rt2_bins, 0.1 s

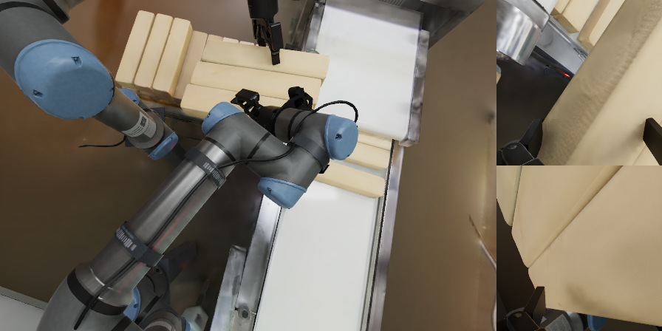R 380 180 366, -52 49 -70, 39 -60 -70, 88. L 481 347 358, 18 -59 -79, 22 -76 61, 88. Camera 343 -76 969, 7 19 -98, 99 -9 6

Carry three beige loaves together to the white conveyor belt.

0 130 124 126 128 128 128 1 130 124 127 128 128 128 0
